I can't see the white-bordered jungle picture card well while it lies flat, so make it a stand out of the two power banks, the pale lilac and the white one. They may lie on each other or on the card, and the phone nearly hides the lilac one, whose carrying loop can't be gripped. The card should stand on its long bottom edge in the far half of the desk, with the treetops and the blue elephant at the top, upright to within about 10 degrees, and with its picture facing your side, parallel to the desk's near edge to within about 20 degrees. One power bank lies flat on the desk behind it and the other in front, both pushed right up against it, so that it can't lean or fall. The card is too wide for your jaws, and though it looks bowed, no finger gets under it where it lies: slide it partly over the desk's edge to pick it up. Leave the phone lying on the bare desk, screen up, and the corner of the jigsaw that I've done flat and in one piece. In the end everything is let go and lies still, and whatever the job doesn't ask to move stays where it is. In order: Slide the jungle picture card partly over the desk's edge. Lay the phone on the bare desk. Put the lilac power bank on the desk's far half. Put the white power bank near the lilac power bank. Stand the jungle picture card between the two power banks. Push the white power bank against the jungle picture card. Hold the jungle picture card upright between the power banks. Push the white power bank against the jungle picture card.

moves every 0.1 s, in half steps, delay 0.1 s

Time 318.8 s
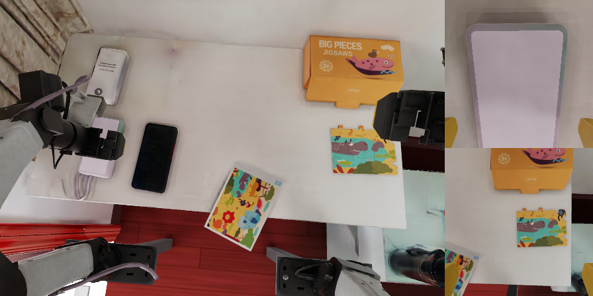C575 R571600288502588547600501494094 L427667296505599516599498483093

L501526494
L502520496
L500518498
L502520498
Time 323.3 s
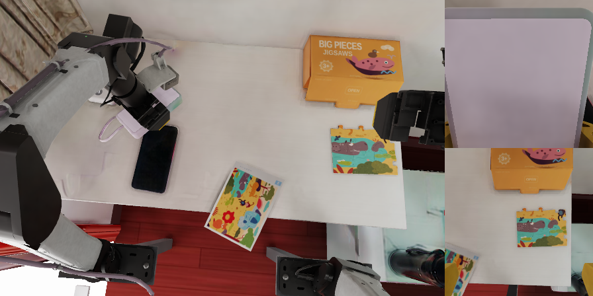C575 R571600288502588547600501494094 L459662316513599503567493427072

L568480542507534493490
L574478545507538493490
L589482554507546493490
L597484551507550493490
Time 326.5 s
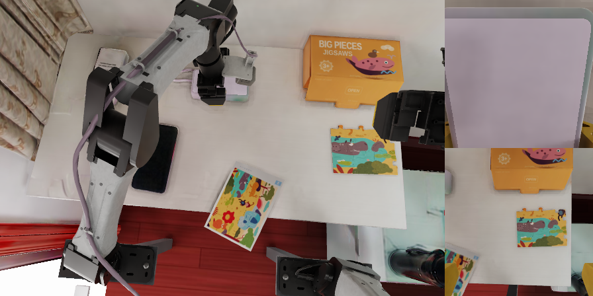C575 R571600288502588547600501494094 L499674336517598496493497400072

L512490497
L512492497
L512492497
L512492497
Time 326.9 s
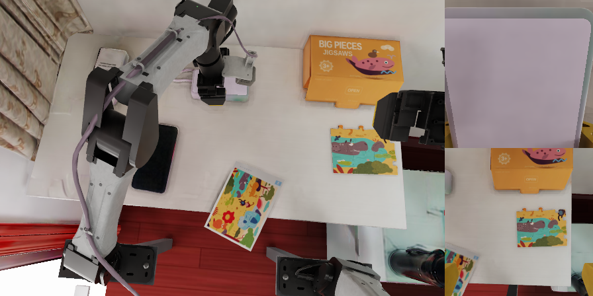C575 R571600288502588547600501494094 L499674336518598497493498400072

L518486496499504492523
L523482493499504490523
L520476498499504492514
L514472502
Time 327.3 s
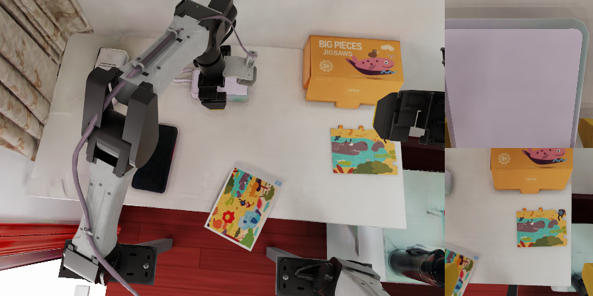C575 R571600288502588547600501494094 L500674336520598495492497400093

L511456509
L511446511
L506432513504498500500
L500426516504494500500
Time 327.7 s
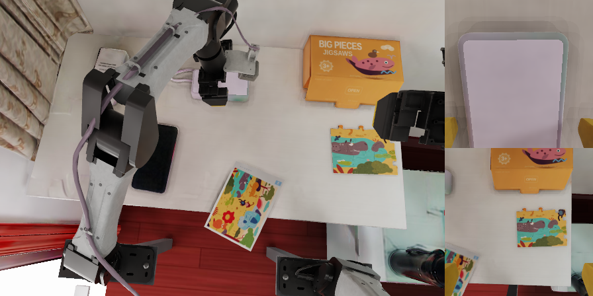C575 R571600288502588547600501494094 L501667336522597495492497400093

L480428521502486502500
L463434525502478502500
L441460525500466504500
L422480523499458506500
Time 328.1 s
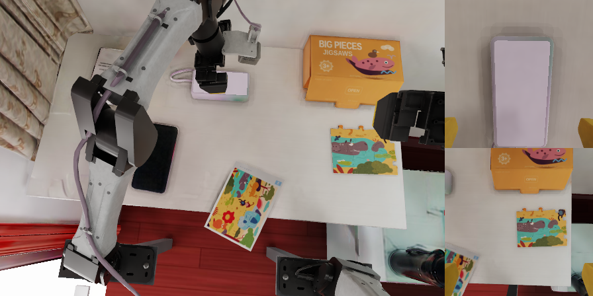C575 R571600288502588547600501494094 L499653338523597498496499400093

L415488514495452509500
L419478514499452508500
L421472516503452506500
L421474514503452506500
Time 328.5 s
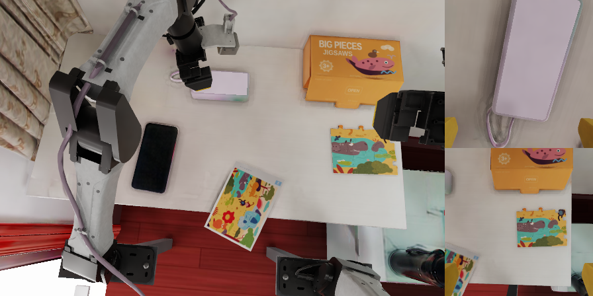C575 R571600288502588547600501494094 L487655340522598498518494402093

L417474510501450508500
L413474511501448508500
L411472511503448508500
L410472509505448507500
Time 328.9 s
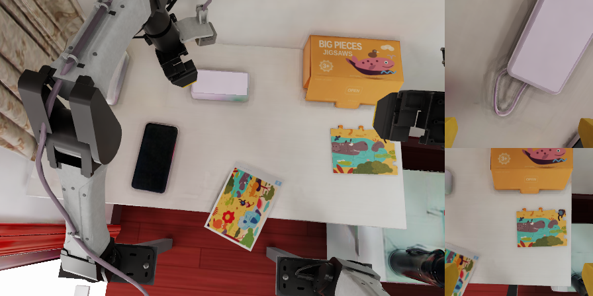C575 R571600288502588547600501494094 L475654342520598502540493409093

L410472507505448507500
L410472505503446508500
L410474505503446506500
L410476505503446506500
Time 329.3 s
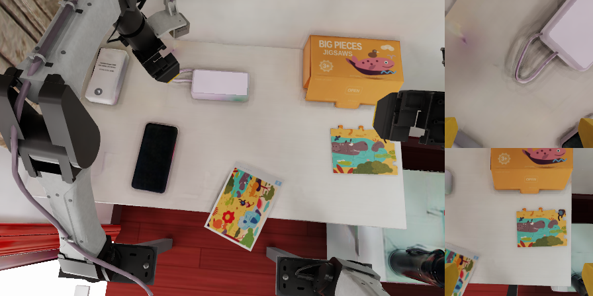C575 R571600288502588547600501494094 L462653343518598506561494421093

L410476505503448508500
L410478505505448507500
L410478505505446507500
L409478501503446508500
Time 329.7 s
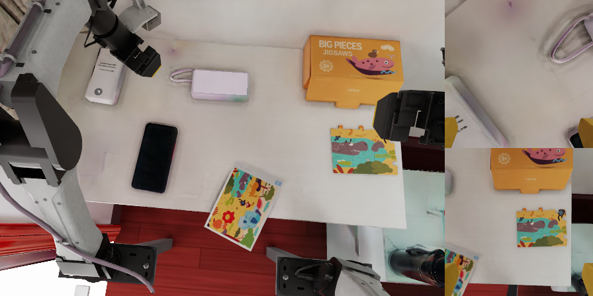C575 R571600288502588547600501494094 L449652344516598511579494439093

L410480503505446507500
L410482505505446507500
L414484504505448507500
L422486503503454508500
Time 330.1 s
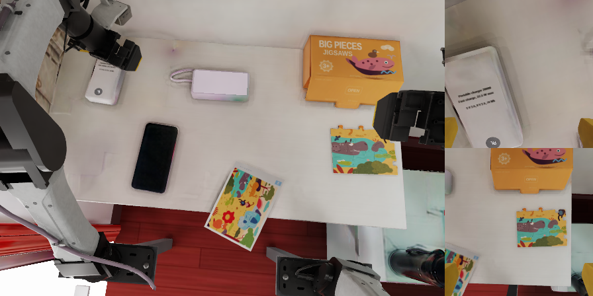C575 R571600288502588547600501494094 L436652345512598515592495460093

L440486501503464508500
L454494502503470508500
L462502501503476508500
L465504496501478508500
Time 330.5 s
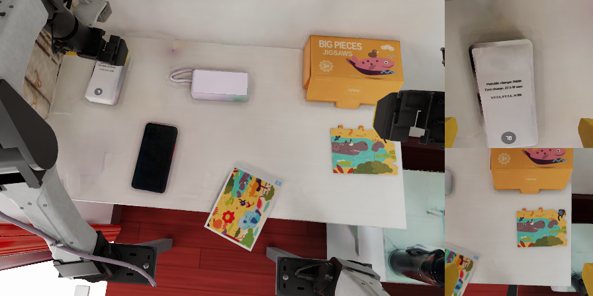C575 R571600288502588547600501494094 L429653346509598518597496475093

L469496496499484508500
L475496497501488508500
L480500498501490508500
L482504498501492506500
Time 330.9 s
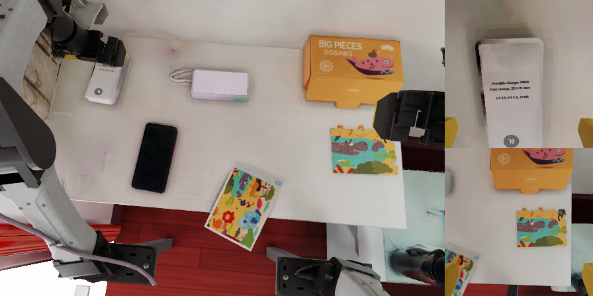C575 R571600288502588547600501494094 L427655346508598518598496480093

L482504498499492506500
L484504498499494508500
L486506500499494508500
L486504498499494508500
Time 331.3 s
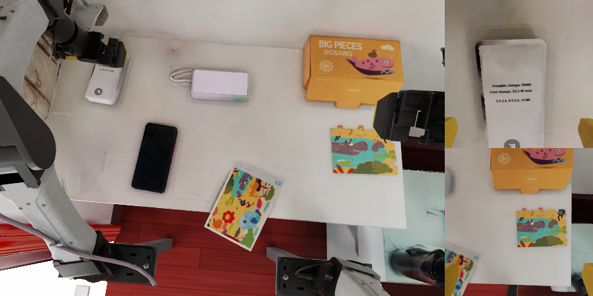C575 R571600288502588547600501494094 L427657346508598519598496480093

L488502497499494506500
L486500498499494506500
L486498498499494506500
L486498498499494508500
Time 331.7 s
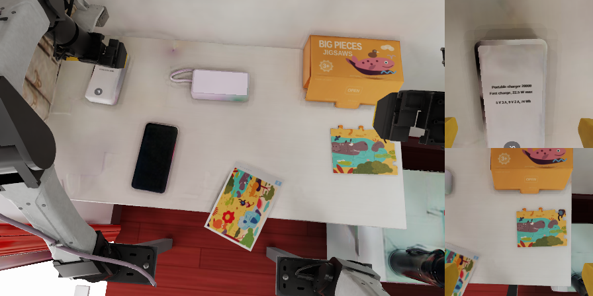C575 R571600288502588547600501494094 L427657346508598519598496480093

L486498498499494508500
L486498498499494508500
L486498498499494506500
L486498498499494506500
L488498497499494506500
L490498497499496506500
L490496497499496506500
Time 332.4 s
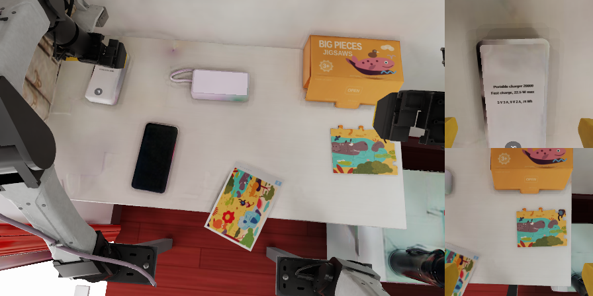C575 R571600288502588547600501494094 L426658346507598519598497481093

L490496497498496504500
L492496499498496504500
L492496499
L492496499
L492496499
L492496499
L492496499
L492496499
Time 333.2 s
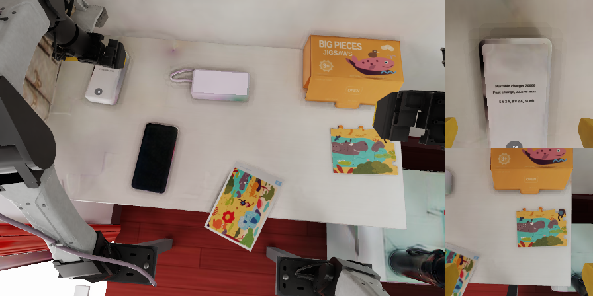C575 R571600288502588547600501494094 L426658346506598519598497482093

L494496499
L494496501
L496496502
L496496502
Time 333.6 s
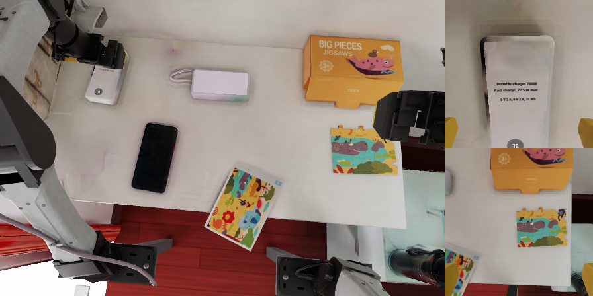C575 R571600288502588547600501494094 L425658346505598518598498482093

L496496502
L496496502
L496496502
L496496502
L498496504
L498496504
L498496502
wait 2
L498500502
L498504500504498502500
L498516496
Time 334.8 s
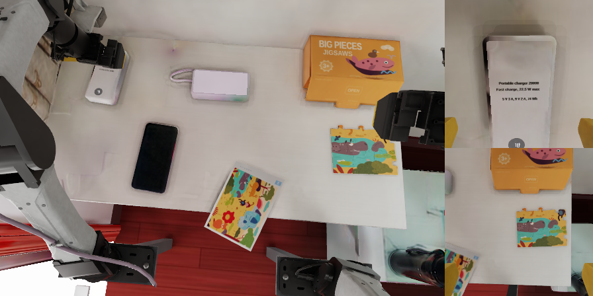C575 R571600288502588547600501494094 L425657346505598518598499483093

L499530488
L502546480496498498500
L502552482494498499500
L500538486
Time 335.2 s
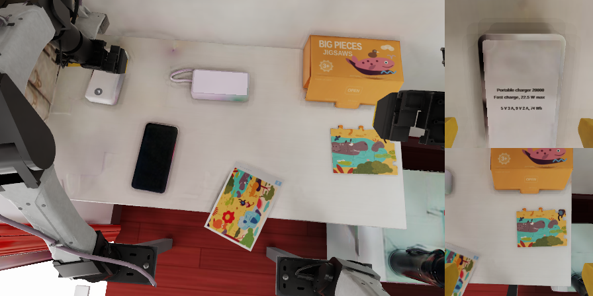C575 R571600288502588547600501494094 L425663346504598519599499484093

L502544486
L503552488494500499500
L502554484492500499500
L502554486492500499500
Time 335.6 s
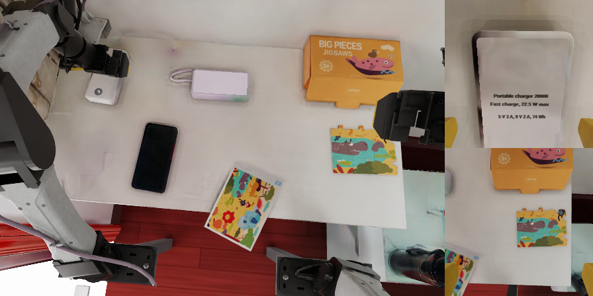C575 R571600288502588547600501494094 L425666346504598520599499484093

L502558484490500499500
L502560482490500499500
L502552482490500499500
L504544483492500499500
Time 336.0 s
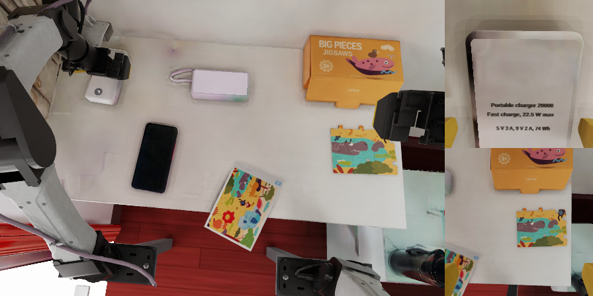C575 R571600288502588547600501494094 L425670346504598520599499484093

L502536486494500499500
L504530485494500499500
L504524485
L505516487496500498493
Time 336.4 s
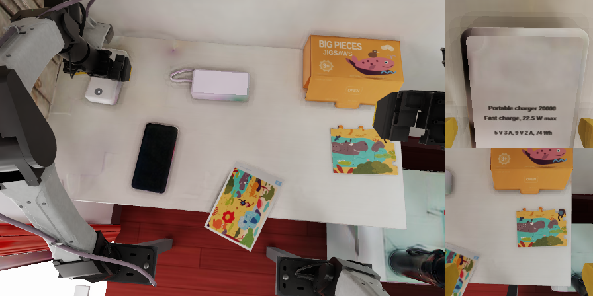C575 R571600288502588547600501494094 L425671345504598520599499484093

L503512490498502498493
L505512489498502498486
L505514489498502498486
L503512490498500498486
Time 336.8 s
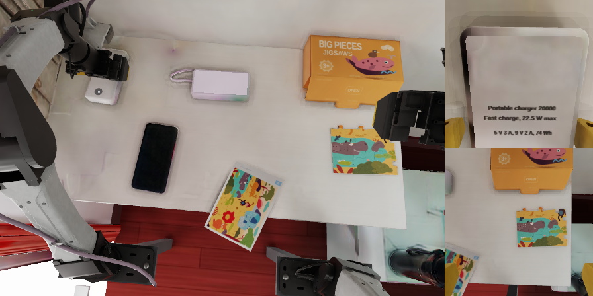C575 R571600288502588547600501494094 L425671345504598520599499484079

L503512490498500500486
L501512490498500500486
L501512490496500500493
L503512490496502500493
